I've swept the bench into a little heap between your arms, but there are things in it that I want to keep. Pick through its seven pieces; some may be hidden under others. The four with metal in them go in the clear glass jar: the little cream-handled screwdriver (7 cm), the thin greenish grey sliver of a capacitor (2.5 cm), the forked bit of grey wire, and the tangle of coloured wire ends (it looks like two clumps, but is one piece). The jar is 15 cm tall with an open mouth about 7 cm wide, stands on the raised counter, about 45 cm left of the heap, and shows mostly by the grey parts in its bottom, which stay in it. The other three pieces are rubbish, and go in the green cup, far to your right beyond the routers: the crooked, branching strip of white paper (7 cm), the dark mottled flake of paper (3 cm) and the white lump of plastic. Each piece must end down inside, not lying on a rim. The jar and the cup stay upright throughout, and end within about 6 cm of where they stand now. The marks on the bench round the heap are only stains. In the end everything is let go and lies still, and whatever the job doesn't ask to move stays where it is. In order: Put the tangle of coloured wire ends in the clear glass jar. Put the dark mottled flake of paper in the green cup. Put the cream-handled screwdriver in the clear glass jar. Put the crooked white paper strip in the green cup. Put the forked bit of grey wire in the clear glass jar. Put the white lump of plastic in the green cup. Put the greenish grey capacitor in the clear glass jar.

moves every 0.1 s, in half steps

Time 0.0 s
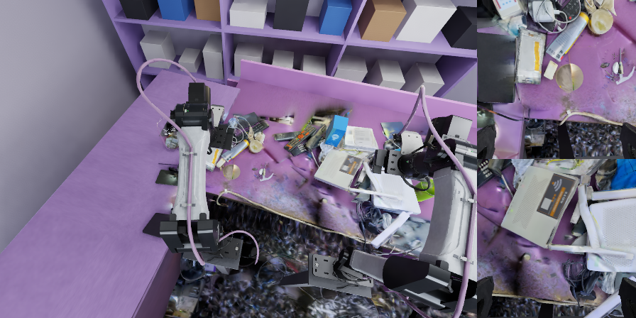C558 R615642330509589544598501479090 L480642356510590543598498481090

L512516502496494499460
L523532504492488499460
L536552508488480498460
L541562514487470496460
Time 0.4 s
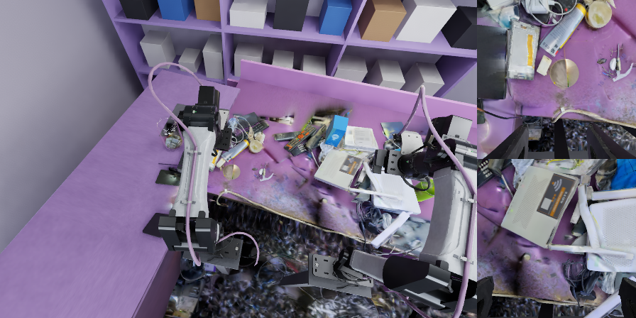C558 R615642330509589544598501479090 L485648356509592538599497483032

L539566518487464496469
L540566520487462496488
L538564522488460498500
L540564522488460498500
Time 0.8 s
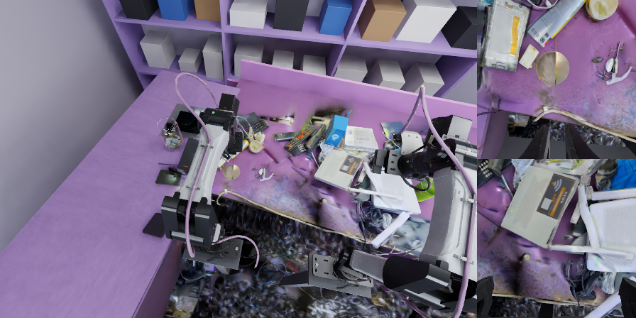C558 R615642330509589544598501479090 L492659357505595530600495497011

L542566520488458498500
L541566518488458498500
L541568516488460498500
L541568516488460498500
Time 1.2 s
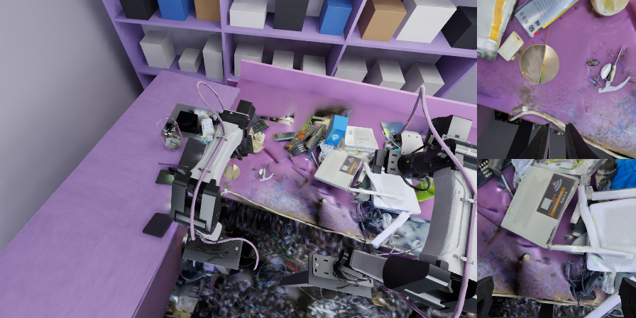C558 R615642330509589544598501479090 L500670359502598522599495513011

L541568516486460498500
L543568513486460498500
L543570513486460498500
L542568511486462498500
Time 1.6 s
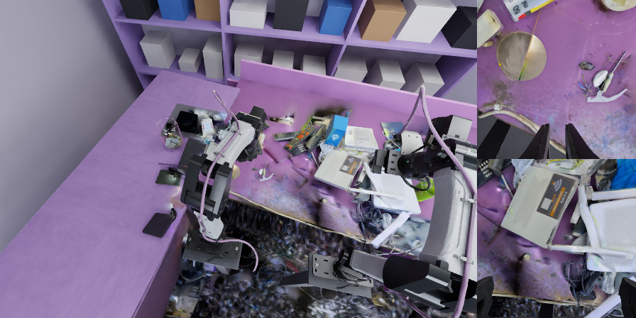C558 R615642330509589544598501479090 L508681361499599513595497530011

L544568511485462496500
L546568511485462496500
L548564510485462494500
L546554511485464494500
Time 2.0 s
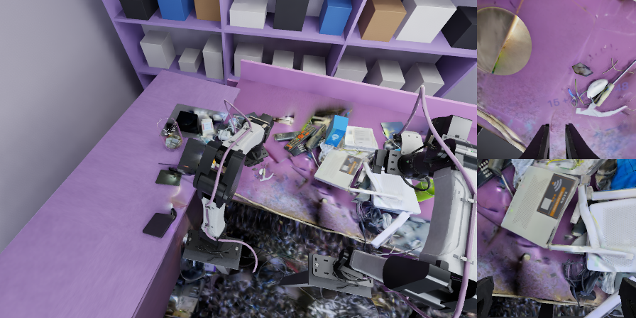C558 R615642330509589544598501479090 L513692361497600505590500543011

L536538510489470496500
L528530510493478495500
L521528505495484497500
L519528503496488499500
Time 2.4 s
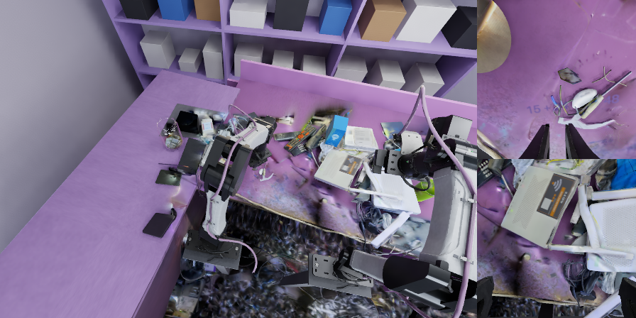C558 R615642330509589544598501479090 L518698363499600502585500553011

L516528499494490499500
L514524498494492499500
L508516497496494499500
L506514497
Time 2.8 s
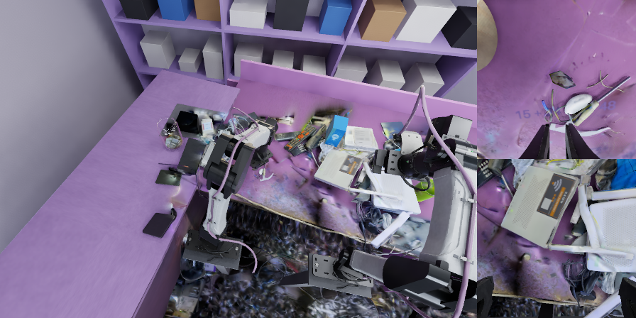C558 R615642330509589544598501479090 L520702364500600501583499556011

L503518493
L500524490494498503500
L498528486492498503500
L496526487492498503500
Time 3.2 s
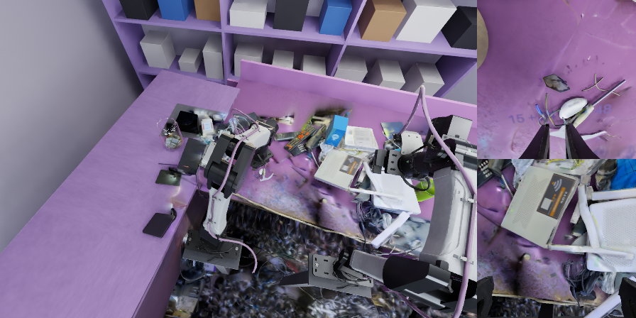C558 R615642330509589544598501479090 L521703365501600502583498556011

L496520487492498503500
L496514487492498503500
L496512487492498503500
L495512485492498503500
L495512485492498503500
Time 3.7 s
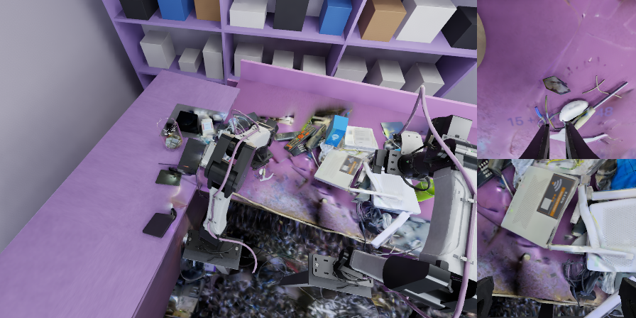C558 R615642330509589544598501479090 L521704365501600502583498556011

L496510487492500503500
L496508488494500503500
L496504490
L497500492
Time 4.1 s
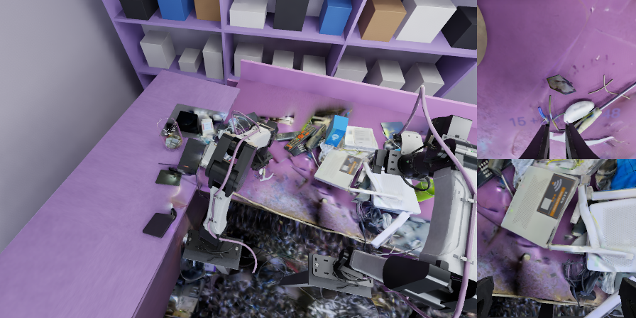C558 R615642330509589544598501479090 L521705364500600500583500556011

L497498494
hold
hold
hold
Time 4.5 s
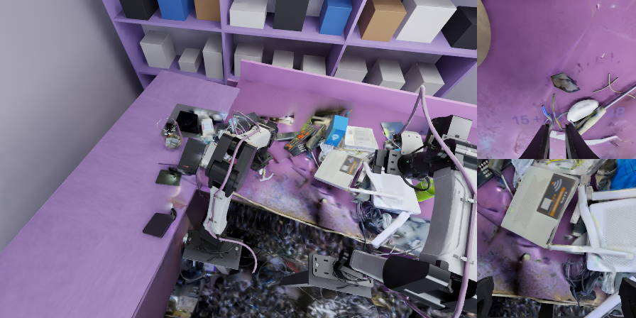C558 R615642330509589544598501479090 L520705363499600499583501556011

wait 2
L496518503500504500500
L494536503500508500500
L494546503500510500500
L497548509502510498500
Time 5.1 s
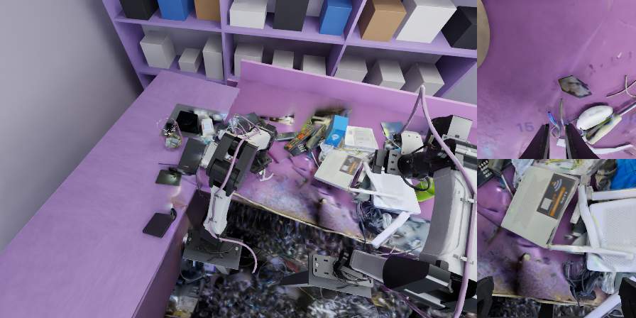C558 R615642330509589544598501479090 L519710361498600497584503554011

L500532514504508497500
L503516516506506497500
L503508518506504497500
L500506514506502497500
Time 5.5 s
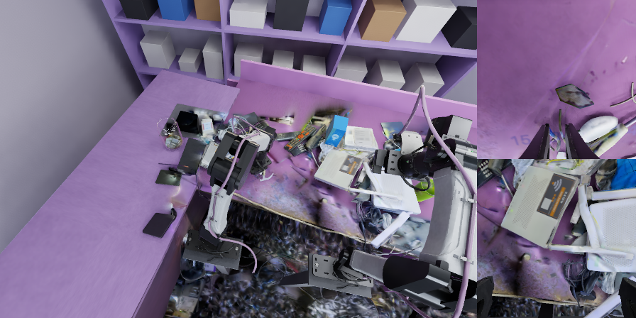C558 R615642330509589544598501479090 L520712362499600498585502553011

L500506512
L500506510
L500510510
L499516506
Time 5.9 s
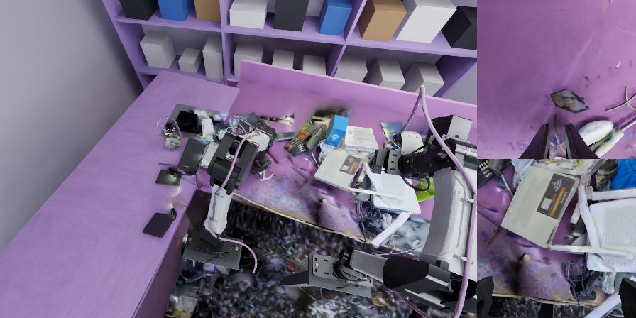C558 R615642330509589544598501479090 L520713363500600499585501552011

L496514503
L498510500
L498508500498500500490
L498508498498500500490
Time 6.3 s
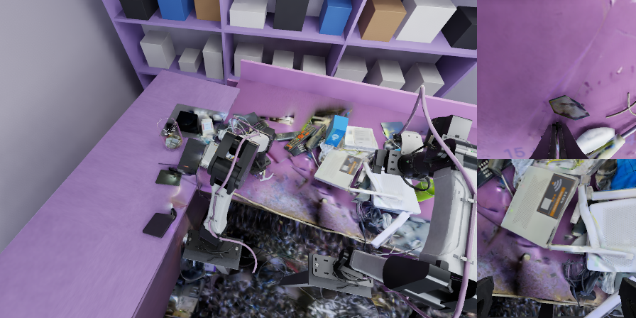C558 R615642330509589544598501479090 L520714363500600500585500552001

L498506498
L498504498
L498484498
L498464498
L498442498
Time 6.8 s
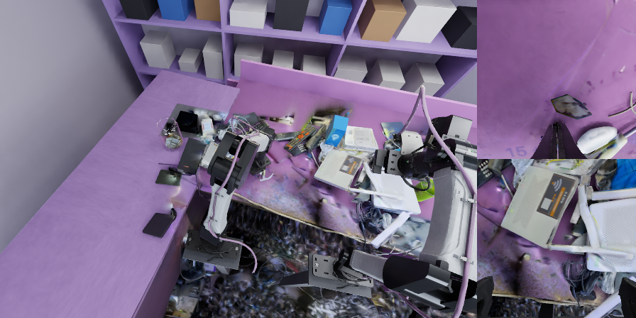C558 R615642330509589544598501479090 L520714363500600499585501552001

L500420502
L503414506
L503418506
L500438500
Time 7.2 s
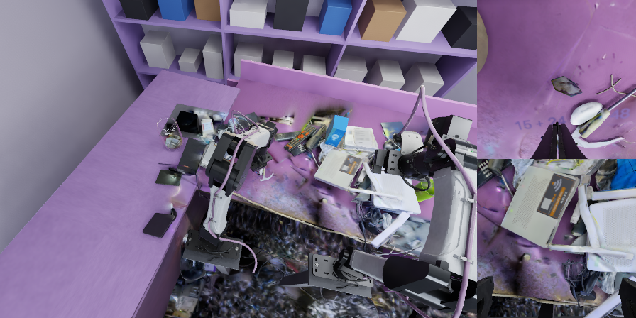C558 R615642330509589544598501479090 L520706363499600498585502552001

L498458498
L498466500
L501468504
L503468506
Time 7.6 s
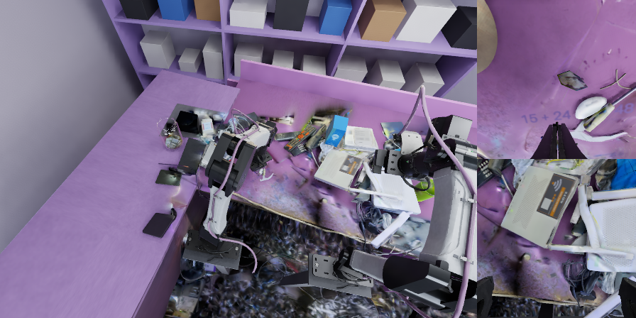C558 R615642330509589544598501479090 L519705362498600496585503552001

L503468508506500497500
L503470508506500497500
L503480508
L500492502
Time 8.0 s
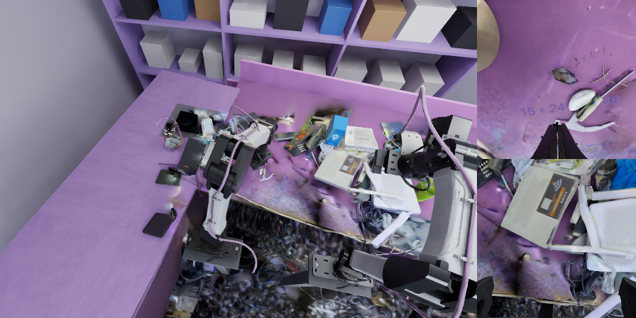C558 R615642330509589544598501479090 L520701363500600499585501552001

hold
hold
hold
hold
hold
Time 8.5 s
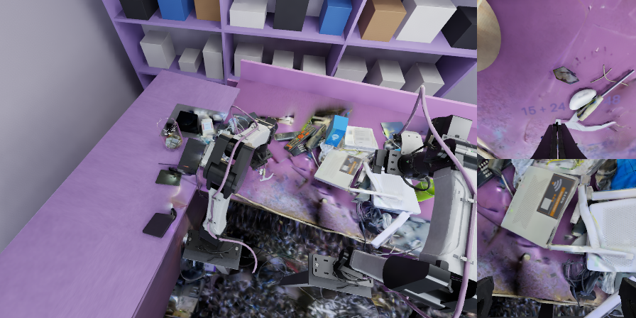C558 R615642330509589544598501479090 L520701363500600499585501552001

R483510507498492498460 L485492507502500502500
R466520514495482497460 L467480511
R445534521493472495460 L448466519505500503500
R433540527491466493472 L437452524507502503500
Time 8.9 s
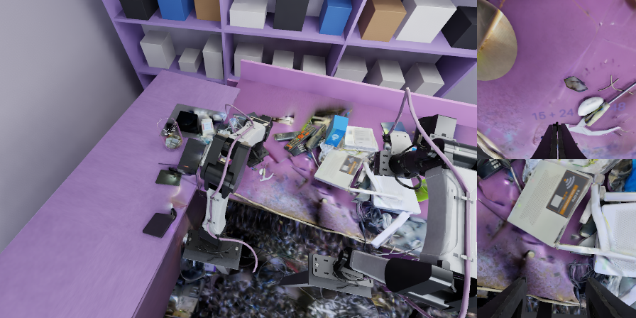C558 R609645332506591542599499488035 L514698365500600499585501553001

R432540531492464491481 L433446527509504505500
R434540533492464491495 L431446525509504505500
R436542533492464491500 L431448521507506507500
R436542531492464491500 L430450519507506507500
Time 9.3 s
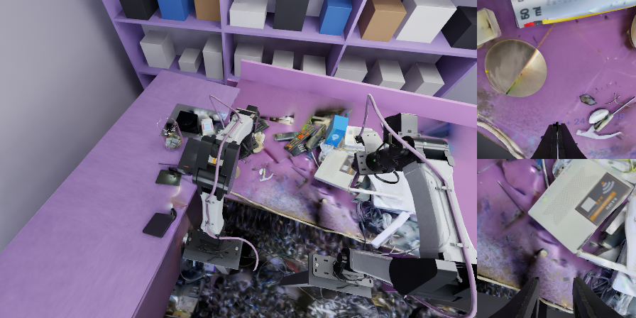C558 R597652337500593537600496509023 L504690370499600503584499554001

R434542531494464491500 L431450521507506507500
R432542531494464491500 L431450521507506507500
R432542531494462489500 L429448522507506507500
R432542533492462489500 L431450521507506507500
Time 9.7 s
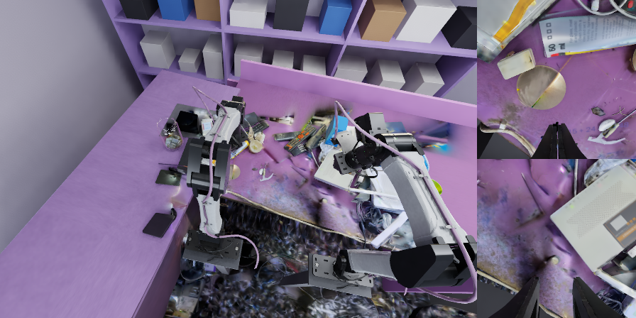C558 R585659342497594533596493529023 L492683374498600507584498554001

R432542531492462491500 L431448521507506507500
R432542531492462491500 L433448521507506507500
R432538531494462491500 L431448521507506507500
R430534534494462491500 L431450521505506507500
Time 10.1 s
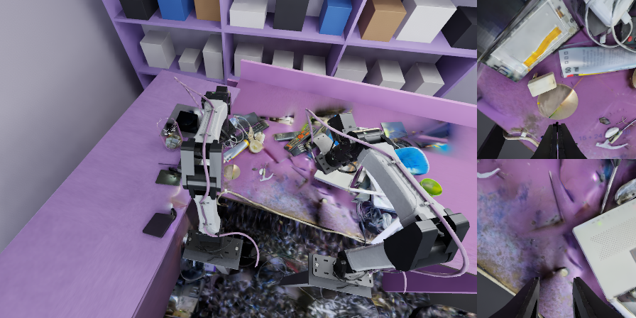C558 R574667346495597525588492548023 L481674378497599512584497554001

R429530536495462493500 L433454521505506507500
R429526538497460492500 L433458523503506508500
R429528536497460494500 L433468523501506508500
R429530534495460493500 L431476525499504508500
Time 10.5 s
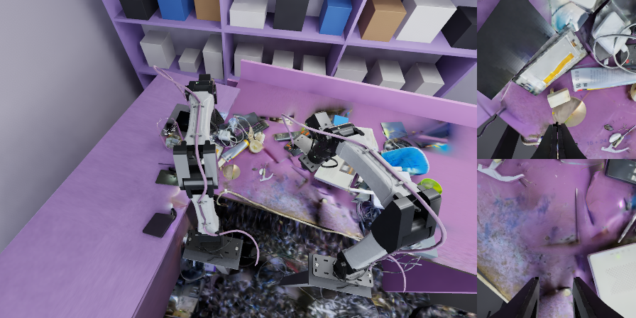C558 R563674351495598520576491564023 L470664381495598517584495553001

R426530532495460493500 L429484526497504507500
R426532532495458493500 L427488526497504507500
R428532528493458493500 L426492528499506506500
R428532528493458493500 L426496528499506506500
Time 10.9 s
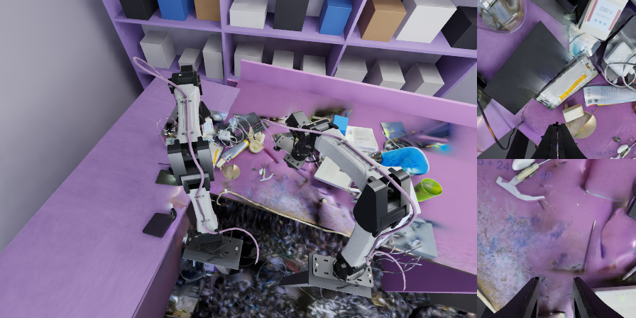C558 R551680357494599515562491578023 L457659385492598520584496554001

R427534526491458493500 L424500531501506504500
R428536520489458492500 L425504535501506504500
R432538517486458490500 L425510537501506504500
R433540513486458490500 L425514538503506504500
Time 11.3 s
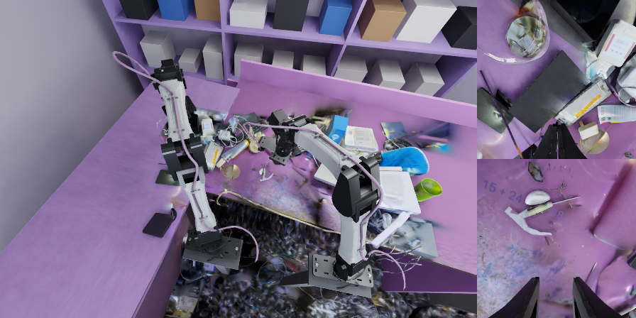C558 R539686364495599512545491589023 L444656390489597522584497554001

R435540511484458488500 L427520538502506502500
R436540506484456488500 L425522538502506502500
R440540504482456489500 L429522538504506501500
R451540496482458487500 L439524534507506503500
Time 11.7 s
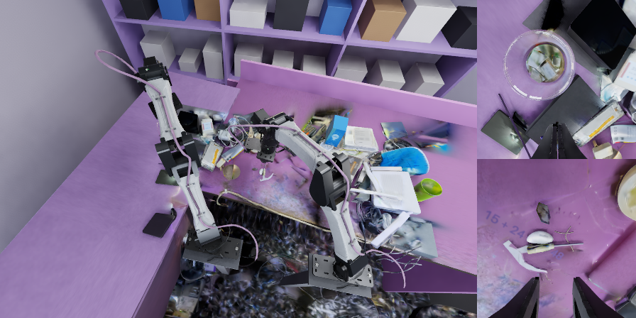C558 R526693369496600509525493596023 L431656394486596526584498554001

R468534489482466487500 L458524527504506501500
R481532481482474489500 L470522529506506501500
R490530477484480490500 L477520534506506501500
R494528477487486492500 L479522532506504501500
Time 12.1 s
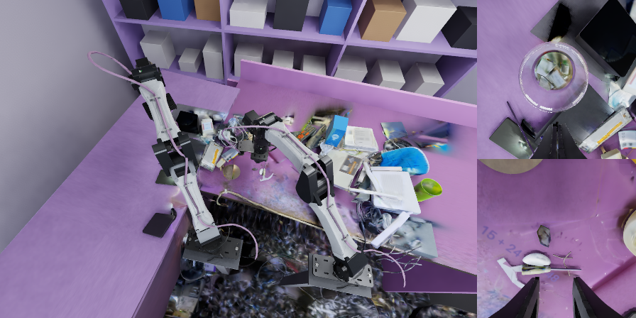C558 R522697371498600505514495599023 L426657394486595527585498552001

R493526479489488494500 L481520531506504501500
R491522481491490495500 L484520529
R493522485491492495500 L488520528
R497524484491494495500 L490520528
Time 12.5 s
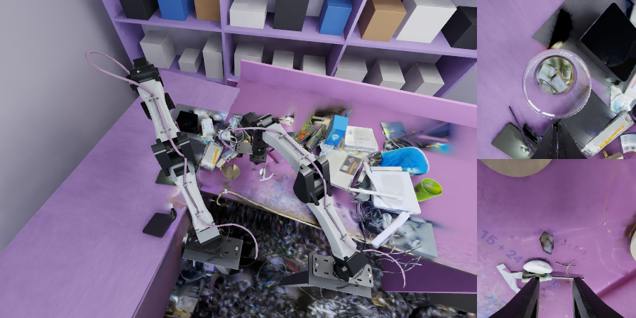C558 R520700371499600504511496599023 L425657395486595528586497552001

R499526484491496495500 L492522524
R501528482489496494500 L492520524
R501526482491496495500 L494520523
R501524482491496495500 L493518521
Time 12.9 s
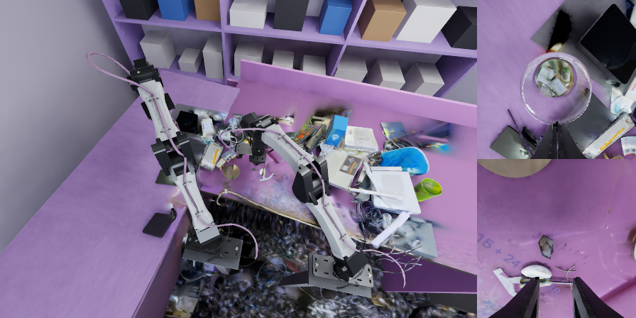C558 R520702371499600503511497599023 L425658396486595528586497551001

R501516482491496495500 L494510515
R499508484493496497500 L497500509
R498506486493496497500 L499494504
R499508484493496497500 L500494502
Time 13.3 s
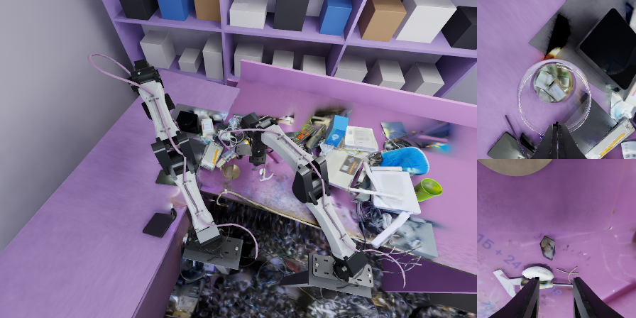C558 R520703370500600502510498599023 L424659398486595530586496551001

R500508486493498497500 L502496500
R502506486493498497500
R502506489493500497500 L502504498
R501504494 L502502498
